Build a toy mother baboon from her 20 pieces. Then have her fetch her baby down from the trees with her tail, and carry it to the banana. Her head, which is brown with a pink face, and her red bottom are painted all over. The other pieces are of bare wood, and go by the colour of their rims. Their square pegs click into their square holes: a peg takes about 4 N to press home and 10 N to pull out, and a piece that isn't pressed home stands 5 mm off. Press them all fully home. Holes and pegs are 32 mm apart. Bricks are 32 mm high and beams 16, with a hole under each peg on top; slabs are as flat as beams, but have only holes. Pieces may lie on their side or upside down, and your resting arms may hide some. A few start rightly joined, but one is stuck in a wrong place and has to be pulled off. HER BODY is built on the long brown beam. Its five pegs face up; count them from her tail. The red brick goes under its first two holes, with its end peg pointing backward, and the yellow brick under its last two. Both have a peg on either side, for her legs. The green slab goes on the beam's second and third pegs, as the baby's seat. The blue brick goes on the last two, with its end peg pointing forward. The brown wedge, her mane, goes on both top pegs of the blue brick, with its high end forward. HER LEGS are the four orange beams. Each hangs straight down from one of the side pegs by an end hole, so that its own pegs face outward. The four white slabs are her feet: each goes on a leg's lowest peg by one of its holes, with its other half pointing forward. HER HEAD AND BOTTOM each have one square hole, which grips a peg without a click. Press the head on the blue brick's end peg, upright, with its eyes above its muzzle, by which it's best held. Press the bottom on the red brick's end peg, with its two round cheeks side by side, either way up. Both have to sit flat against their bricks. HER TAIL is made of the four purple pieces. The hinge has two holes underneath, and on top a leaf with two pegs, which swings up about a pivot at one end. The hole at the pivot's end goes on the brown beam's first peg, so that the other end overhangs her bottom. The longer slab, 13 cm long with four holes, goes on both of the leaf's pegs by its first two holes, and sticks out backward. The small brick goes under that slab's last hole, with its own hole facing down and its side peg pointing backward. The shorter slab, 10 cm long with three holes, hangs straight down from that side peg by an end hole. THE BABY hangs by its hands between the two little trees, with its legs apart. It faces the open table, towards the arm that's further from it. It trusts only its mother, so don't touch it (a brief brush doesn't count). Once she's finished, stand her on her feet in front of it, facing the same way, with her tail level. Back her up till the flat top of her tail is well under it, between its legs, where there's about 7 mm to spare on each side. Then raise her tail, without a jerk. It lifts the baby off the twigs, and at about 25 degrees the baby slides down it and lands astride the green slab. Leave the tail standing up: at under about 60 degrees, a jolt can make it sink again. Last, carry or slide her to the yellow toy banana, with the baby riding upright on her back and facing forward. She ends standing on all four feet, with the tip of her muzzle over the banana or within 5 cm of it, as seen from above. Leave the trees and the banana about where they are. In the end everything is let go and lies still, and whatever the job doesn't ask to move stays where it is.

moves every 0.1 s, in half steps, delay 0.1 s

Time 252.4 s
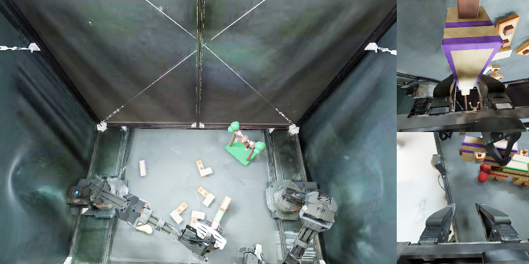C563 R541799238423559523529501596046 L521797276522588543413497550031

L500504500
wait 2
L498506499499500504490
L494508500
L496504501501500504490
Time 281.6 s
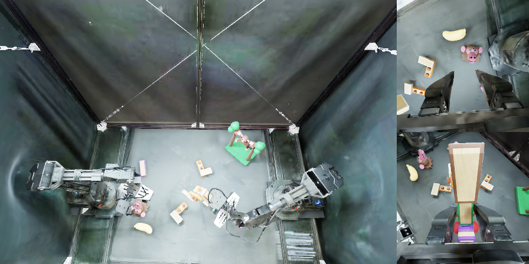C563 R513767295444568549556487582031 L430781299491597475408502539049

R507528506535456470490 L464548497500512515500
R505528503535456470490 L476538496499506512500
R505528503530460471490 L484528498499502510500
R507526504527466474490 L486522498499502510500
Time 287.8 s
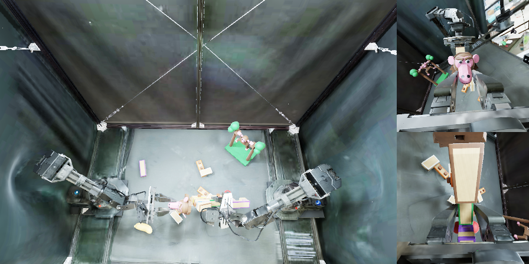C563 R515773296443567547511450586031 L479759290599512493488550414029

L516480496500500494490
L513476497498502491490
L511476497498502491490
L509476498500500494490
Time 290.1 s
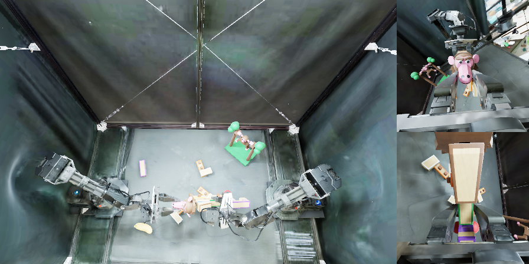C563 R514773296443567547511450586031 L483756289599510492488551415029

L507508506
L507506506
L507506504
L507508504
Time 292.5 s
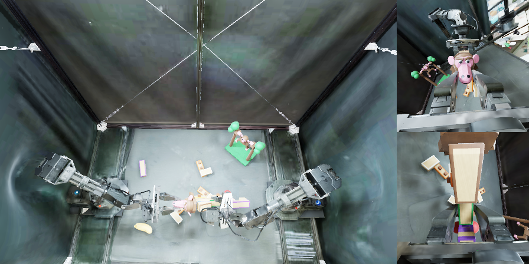C563 R514773296443567547511450586031 L483756291599511493489550414029

L492506498
L494504498
L497502497
hold
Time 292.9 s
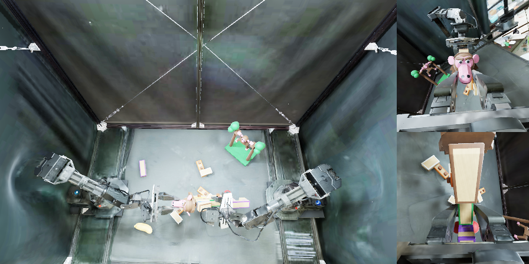C563 R514773296443567547511450586031 L482756291599511493489550414029

hold
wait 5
L502500499499498502490
L503498497
L505496497
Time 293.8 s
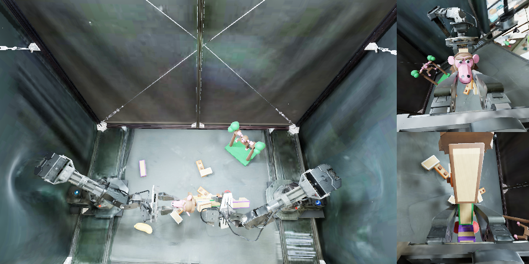C563 R514773296443567547511450586031 L482757291599512494488551415029

L507494498
L509492498
L511494499
L513494499
L513496499
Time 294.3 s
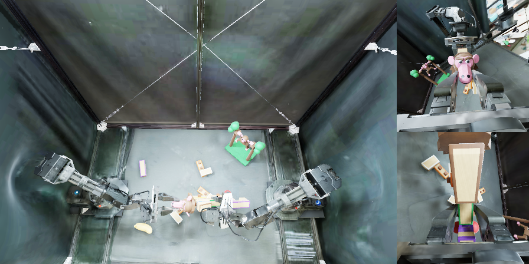C563 R514773296443567547511450586031 L482757290599513493487551415029

L514496502
L514494504
L514494504
L513494505
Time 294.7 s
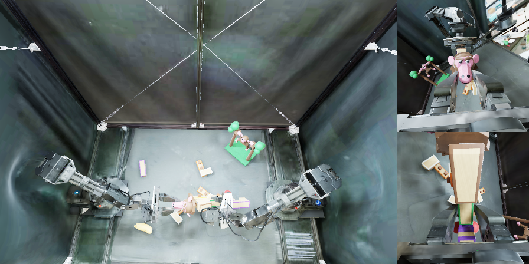C563 R515773296443567547511450586031 L483757290599513493487551415029

L513496505
L514496504
L512496503
L512494503
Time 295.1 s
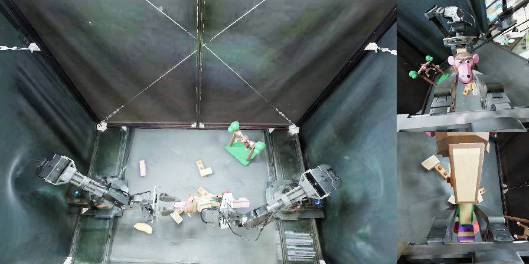C563 R515773296443567547511450586031 L483758290599513493487551415029

L510492503
L510494503
L509492504
L509492504
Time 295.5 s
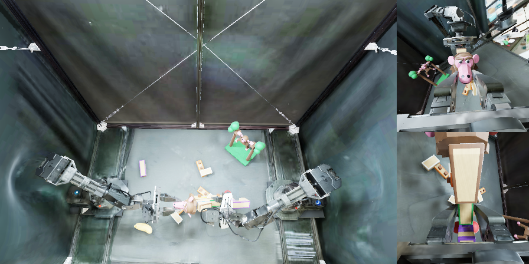C563 R515774296443568547511450586031 L484758290599513492487551415029

L507494506
L505496505
L503496505
L502498507
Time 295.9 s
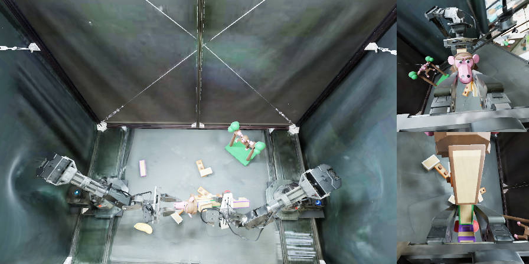C563 R515774296443568547511450586031 L484757289599512492487551415029

L502498507
L502498507
R500500500 L497498503
L494496500500500500490
L492496498
L490492497501498502490
L492486498501496504490
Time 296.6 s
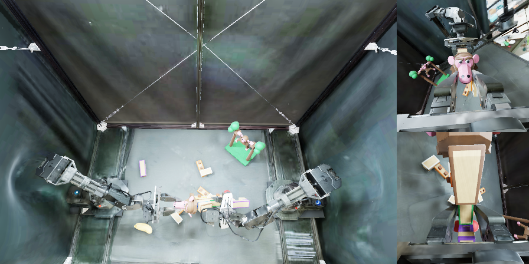C563 R514773296443567547511450586031 L484757290599513494488551415029

L493484494498498506490
L494486492
L494492490
L496492491
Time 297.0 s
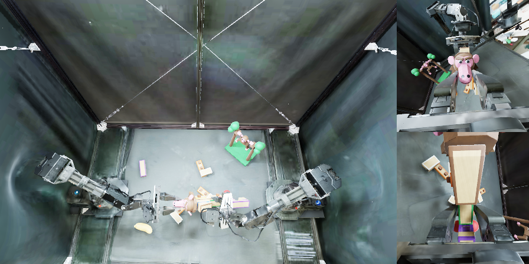C563 R514773296443567547511450586031 L483756291599516497489550414029

L496494491
L494494490
L496494493
L497498495
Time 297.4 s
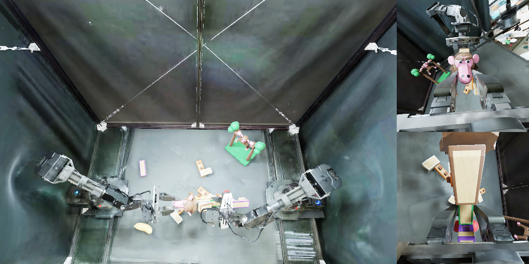C563 R514773296443567547511450586031 L483755290599515495488550414029

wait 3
L501502498
L501502498499498502490
L502504499
L504500499
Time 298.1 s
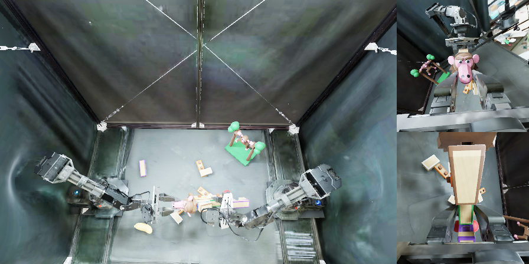C563 R515774296443567547511450586031 L483755289599516495488550414029

L508500500
L508502500
L508506502
L508506502
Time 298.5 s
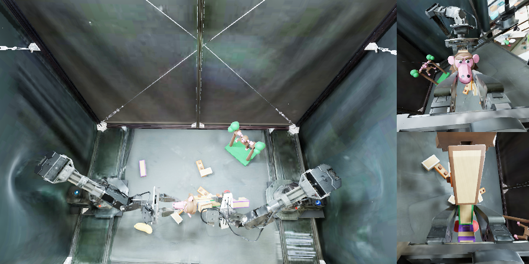C563 R515774296443567547511450586031 L483755289599516495488550414029

L510506503
L509504504
L509506506
L509506506
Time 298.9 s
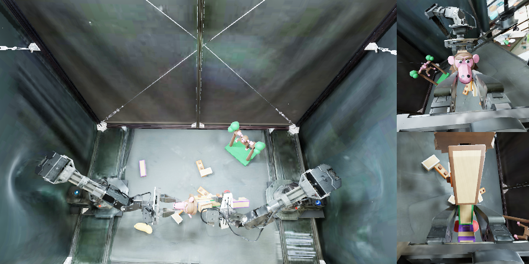C563 R515774296443567547511450586031 L484755289599516495487550414029

L511506507
L511506507
L509506506
L507504506
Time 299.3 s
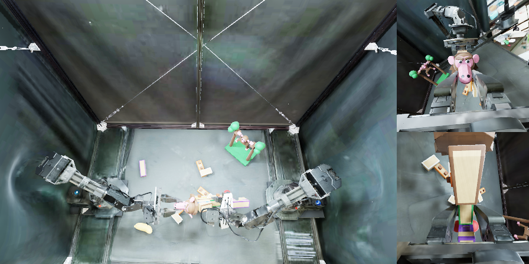C563 R515774296443567547511450586031 L485755289599516495487550414029

L505504505
L505504505
L503502505
L501502504
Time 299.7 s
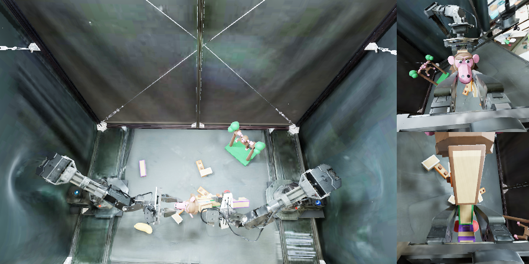C563 R515774296443567547511450586031 L485756289599516495488550414029

hold
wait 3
L502500501
L504500501
R498498499 L505502503
